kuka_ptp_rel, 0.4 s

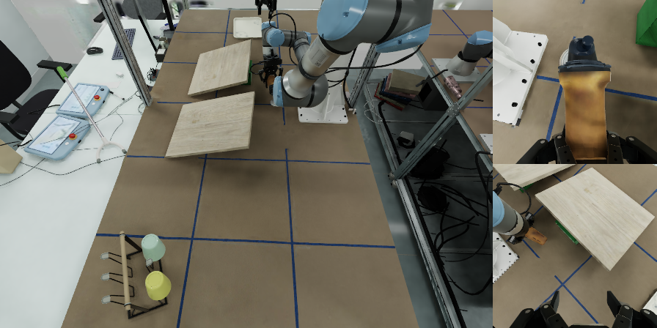R joints 53 -103 142 -87 127 9, 320 -423 294, 5 17 -98, 69 -72 -9, 83. L joints -15 -161 -67 -67 -102 -179, 273 -96 62, -10 32 -94, 98 21 -3, 54. Camera 374 1121 1000, 3 -57 -82, -100 -3 -1

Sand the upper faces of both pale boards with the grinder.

L: PTP_REL {A1 -2.32, A2 5.18, A3 -16.26, A4 9.91, A5 -0.27, A6 11.39}
L: GRIP(14.8)
